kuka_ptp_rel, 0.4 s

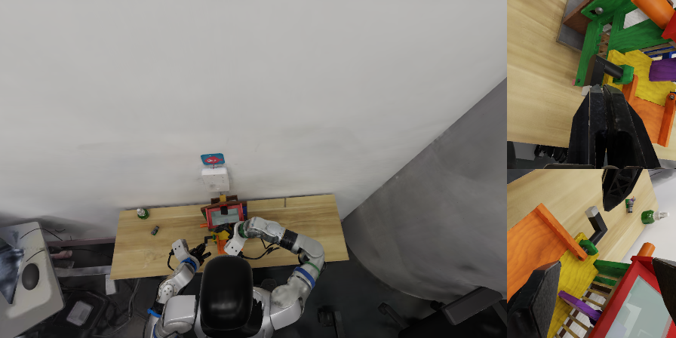R joints -67 -44 62 -10 -6 -9 45, 237 53 202, -1 73 -69, 43 62 65, 64. L joints 11 28 8 -48 -100 41 54, 209 127 165, 66 -26 -70, 28 -78 56, 0. Camera 30 -40 1205, 43 -2 -90, -1 -100 2

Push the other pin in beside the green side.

R: GRIP(64.4)
L: PTP_REL {A1 -0.02, A2 -1.21, A3 -1.45, A4 1.89, A5 3.54, A6 0.08, A7 -2.52}
